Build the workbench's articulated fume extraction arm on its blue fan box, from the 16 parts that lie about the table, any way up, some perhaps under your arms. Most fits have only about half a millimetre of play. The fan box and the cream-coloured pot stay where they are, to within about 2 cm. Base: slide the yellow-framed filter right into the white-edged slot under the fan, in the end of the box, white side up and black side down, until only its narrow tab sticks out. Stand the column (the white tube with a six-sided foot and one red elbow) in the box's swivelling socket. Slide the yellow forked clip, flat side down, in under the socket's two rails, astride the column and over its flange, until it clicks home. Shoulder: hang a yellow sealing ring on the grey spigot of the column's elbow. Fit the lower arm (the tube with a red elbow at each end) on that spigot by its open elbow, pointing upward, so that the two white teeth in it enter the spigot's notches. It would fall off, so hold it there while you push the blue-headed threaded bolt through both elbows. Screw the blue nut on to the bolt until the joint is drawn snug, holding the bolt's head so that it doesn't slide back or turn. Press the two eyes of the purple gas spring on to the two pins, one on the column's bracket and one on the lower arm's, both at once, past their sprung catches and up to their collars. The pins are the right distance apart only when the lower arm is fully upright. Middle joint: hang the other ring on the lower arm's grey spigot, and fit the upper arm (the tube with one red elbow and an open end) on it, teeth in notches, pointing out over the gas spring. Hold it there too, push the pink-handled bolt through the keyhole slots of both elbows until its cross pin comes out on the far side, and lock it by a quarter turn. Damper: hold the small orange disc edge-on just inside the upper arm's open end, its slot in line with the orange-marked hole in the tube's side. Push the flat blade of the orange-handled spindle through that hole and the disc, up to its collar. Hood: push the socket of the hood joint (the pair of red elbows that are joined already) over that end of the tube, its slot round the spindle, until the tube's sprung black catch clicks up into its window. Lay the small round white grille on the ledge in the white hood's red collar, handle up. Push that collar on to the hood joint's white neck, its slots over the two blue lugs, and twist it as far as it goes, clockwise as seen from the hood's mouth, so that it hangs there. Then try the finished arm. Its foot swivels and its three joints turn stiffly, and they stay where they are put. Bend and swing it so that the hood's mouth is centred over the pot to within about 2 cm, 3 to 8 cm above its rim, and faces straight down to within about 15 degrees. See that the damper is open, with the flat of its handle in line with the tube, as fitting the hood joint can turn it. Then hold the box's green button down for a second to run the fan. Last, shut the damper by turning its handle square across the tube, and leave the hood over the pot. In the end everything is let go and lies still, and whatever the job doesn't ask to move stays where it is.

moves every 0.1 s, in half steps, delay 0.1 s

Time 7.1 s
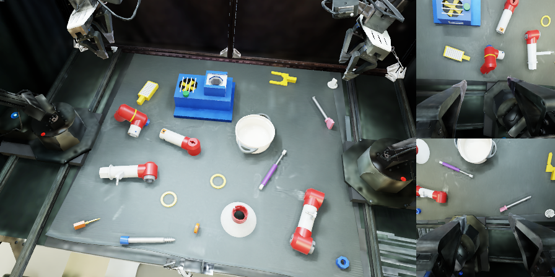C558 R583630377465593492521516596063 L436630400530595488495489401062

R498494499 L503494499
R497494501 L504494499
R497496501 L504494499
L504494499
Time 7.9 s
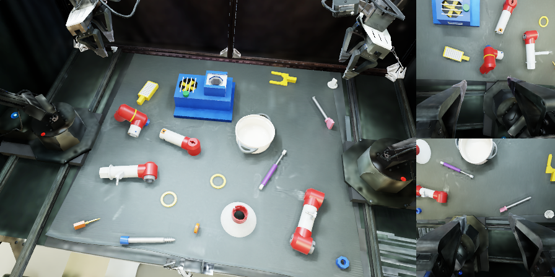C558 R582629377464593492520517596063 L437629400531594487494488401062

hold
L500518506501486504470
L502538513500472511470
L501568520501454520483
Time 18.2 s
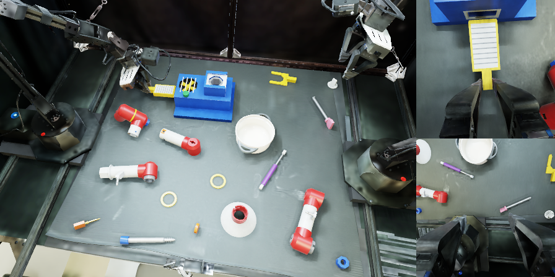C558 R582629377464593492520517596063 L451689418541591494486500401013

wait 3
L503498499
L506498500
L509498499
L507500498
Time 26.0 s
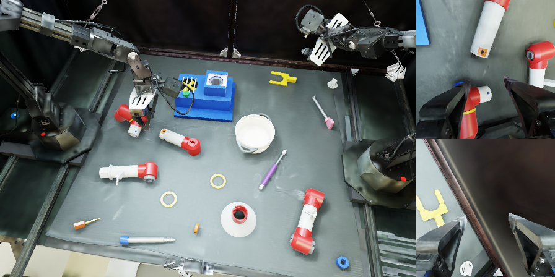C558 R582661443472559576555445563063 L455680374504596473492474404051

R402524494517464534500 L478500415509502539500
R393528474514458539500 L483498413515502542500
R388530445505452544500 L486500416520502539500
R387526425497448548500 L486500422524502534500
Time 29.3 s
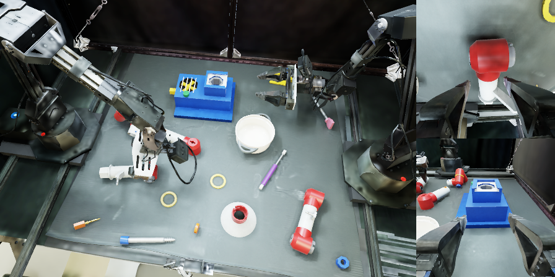C558 R538671405402502517517497598063 L446688342463593498503499400051

L484518498
L482518498
L484514498
L484514498
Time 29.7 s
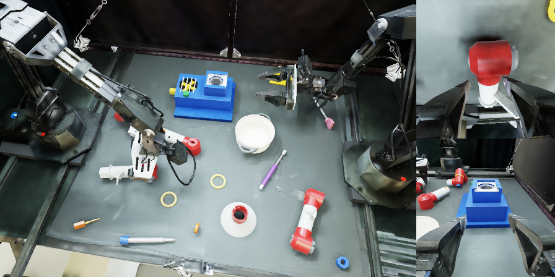C558 R538671405402502517517497598063 L446690342463593498503499400051

L484514498
L485512499
L488510498
L488506498
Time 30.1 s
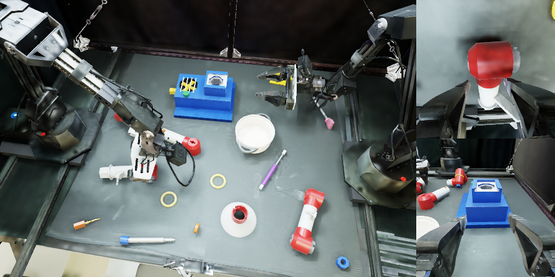C558 R538671405402502517517497598063 L445691342463593498503499400051

L487506500
L486506497
L488504498
L490504498
L494502500
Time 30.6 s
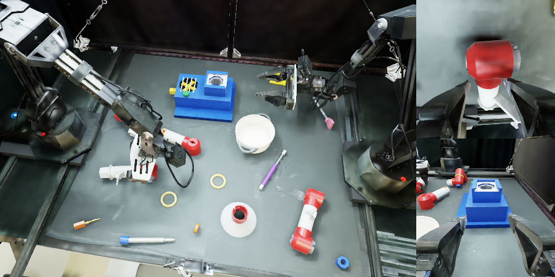C558 R538671405402502517517497598063 L444691342462593498502499400051

L496502501
hold
hold
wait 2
L500500500501500498460
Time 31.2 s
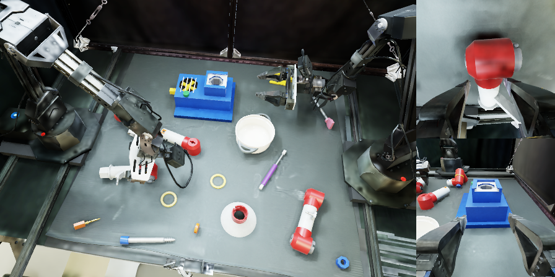C558 R538671405402502517517497598063 L443692342462592498502499400051

L502500501501500498460
L500500500500500500463
L502498501500500500468
L501498498500500500468
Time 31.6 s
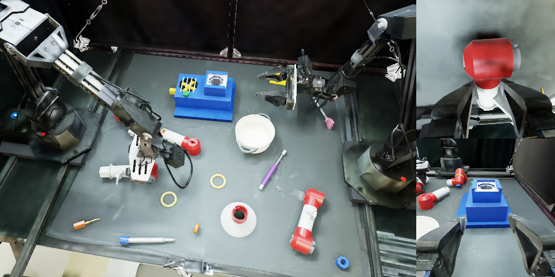C558 R538671405402502517517497598063 L443692342462592498502499400033

L503500499501498498468
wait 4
L502482501
L500464500
L510442508503498497490
L524426515508496495490
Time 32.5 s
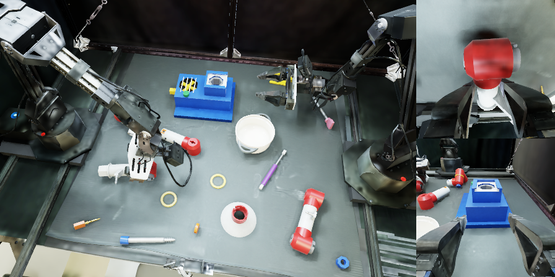C558 R538671405402502517517497598063 L443689342462593499503500400033

L560436541524488485490
L587450566538480478490
L602456584544476471490
L602458588545472470490
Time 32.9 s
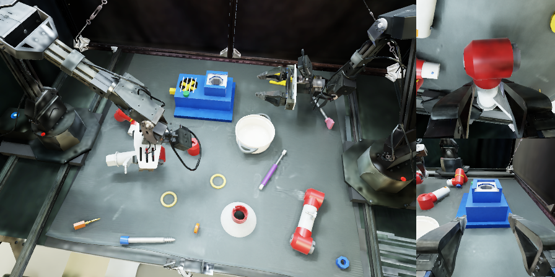C558 R538671405402502517517497598063 L453679349470595512512516402033

L599452591546472468490
L597448591544472467490
L594440592543470464490
L592436593543468463490
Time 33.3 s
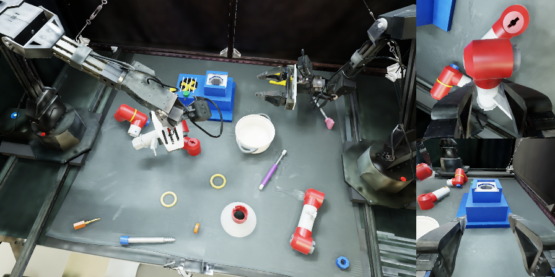C558 R538671405402502517517497598063 L469672364485593533534536413033

L587430595542466460490
L582424596543466458490
L578418596543466458490
L572414594542466456490
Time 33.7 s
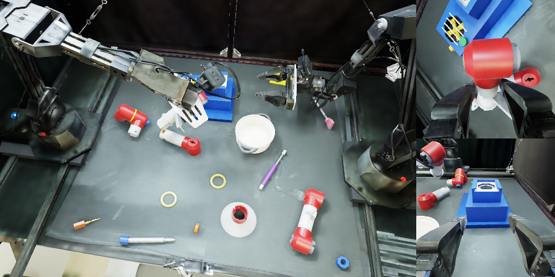C558 R538671405402502517517497598063 L486659381499583556563544436033

L568410595541464451490
L563406595542464449490
L556408593542466449490
L550408591542466449490
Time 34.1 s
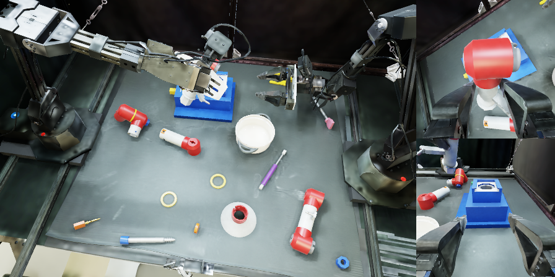C558 R538671405402502517517497598063 L496647394507568573584535459033

L550442586540470449490
L548472584541474447490
L544510567533482455490
L536532553527490465490
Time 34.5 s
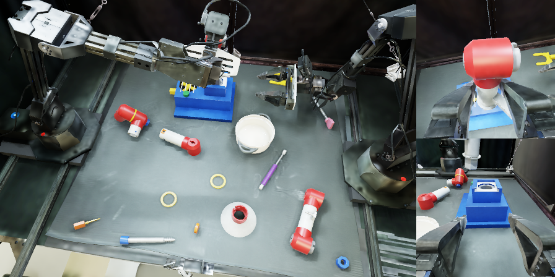C558 R538671405402502517517497598063 L505641407511548587598511481033

L520538533517496483490
L506534519508498495490
L500518513
L498502512
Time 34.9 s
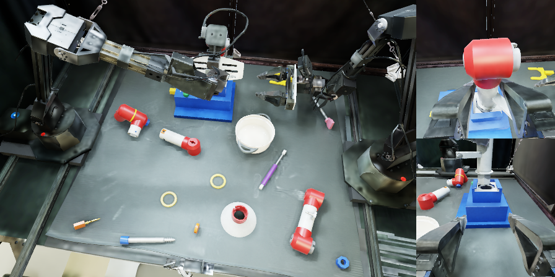C558 R538671405402502517517497598063 L508648411514540591599500485033

L498494512
L498490512
L498490512
L498490512
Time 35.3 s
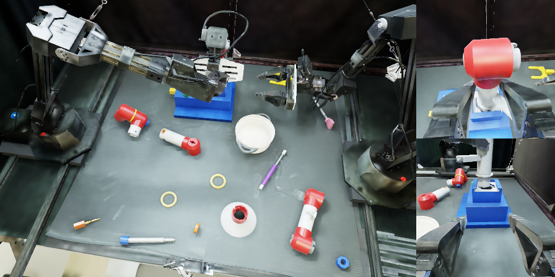C558 R538671405402502517517497598063 L508649411514539591599501485033

L497492509
L498496506
L499496502
hold
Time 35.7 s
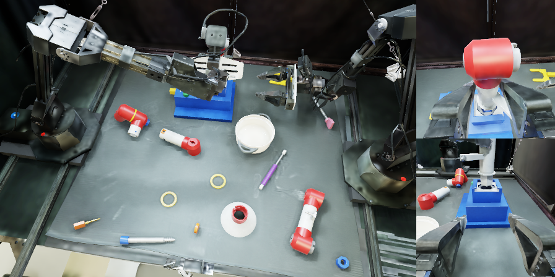C558 R538671405402502517517497598063 L508648412513538592599501486033

hold
L500500500
L498504499
L498506499
L498510499
L498512499501502498490
L498512499
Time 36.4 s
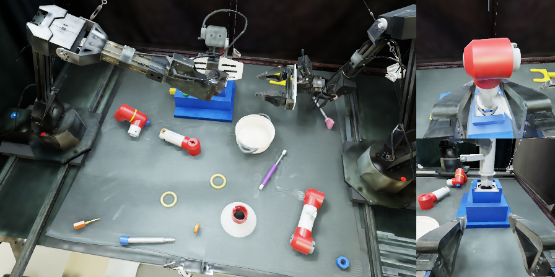C558 R538671405402502517517497598063 L508649412513538592599501486033

L499508497
L499504497
L498504499
L501502496
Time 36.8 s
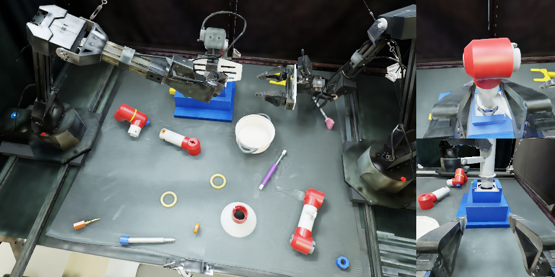C558 R538671405402502517517497598063 L507650413513537592599500485033

hold
hold
hold
hold
hold
L500502500
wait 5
L500502500
L500506500
L500508500
L501508498
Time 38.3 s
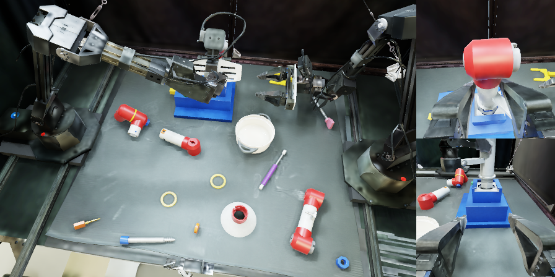C558 R538671405402502517517497598063 L507651412514538592599500485033

L501506498
L500508500
L501506498
L501508498
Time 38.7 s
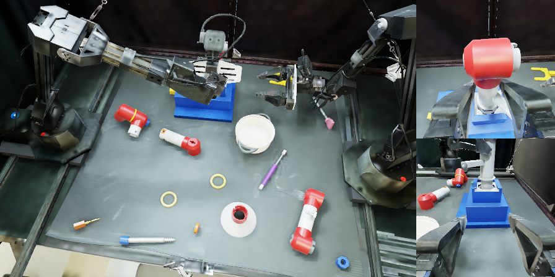C558 R538671405402502517517497598063 L507652412514538592599500485033

L501506498
L502504501
hold
hold
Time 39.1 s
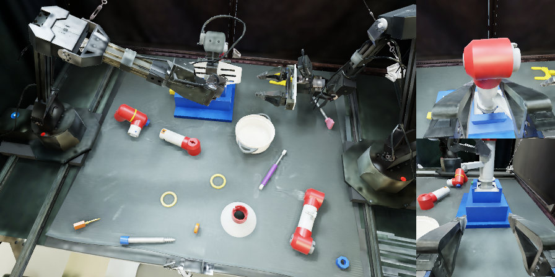C558 R538671405402502517517497598063 L507652412514538592599500485033

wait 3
L500508500
L500514500
L500514500
L500512500501502498490
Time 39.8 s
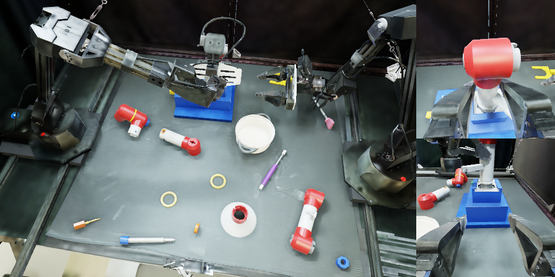C558 R538671405402502517517497598063 L507654412514538592599500485033

L502512501
L499514502
L502508501
L500506500
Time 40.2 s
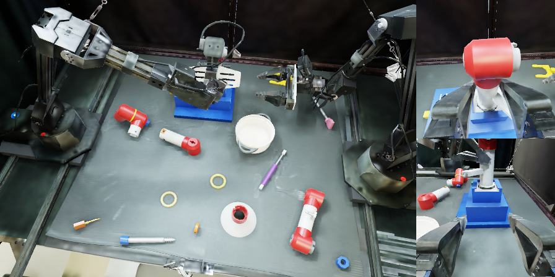C558 R538671405402502517517497598063 L507656412514537592599500485033

L500508500
L502510501
L500510500
L500506500
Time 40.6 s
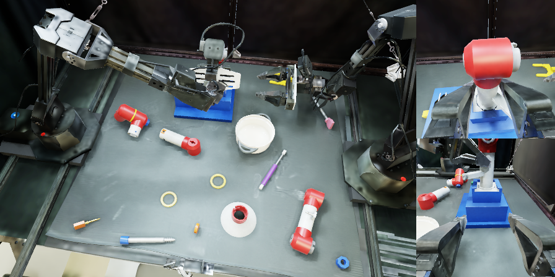C558 R538671405402502517517497598063 L507658412514537592599500485033

hold
hold
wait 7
L500502500500490500490
L501502498500480500490
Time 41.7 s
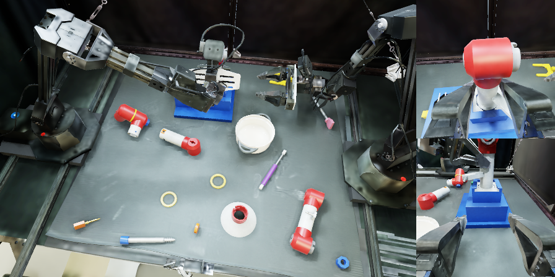C558 R538671405402502517517497598063 L507658412514536592599500485033

L498502499500472500490
L498504499498470499490
L498502499498478499490
L500502500497490501490
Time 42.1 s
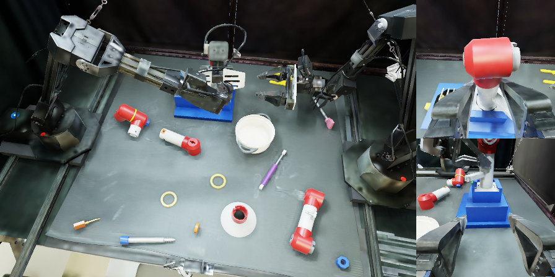C558 R538671405402502517517497598063 L507658412501535594600500499033

hold
hold
hold
hold
